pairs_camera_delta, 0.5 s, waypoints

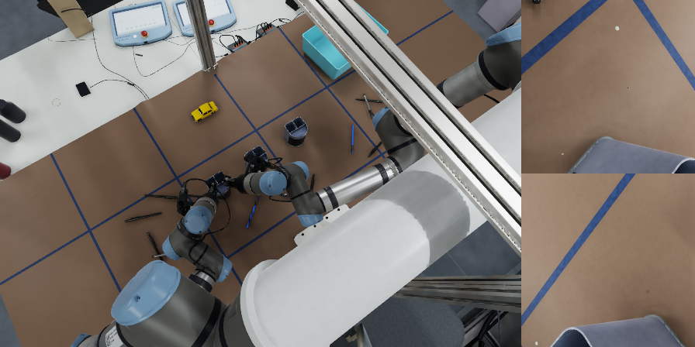R -122 42 1310, -55 5 83, 80 32 51, 16. L -179 79 1296, 3 -21 98, 17 -96 -21, 13. Camera 1361, 0 -30 -95

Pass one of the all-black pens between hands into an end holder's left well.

R: position x=+14 y=-2 z=-31 rotation rx=+1.2 ry=-0.2 rz=-1.3 grip=+15 | L: position x=-12 y=+4 z=-33 rotation rx=-0.2 ry=-0.4 rz=+1.6 grip=+13
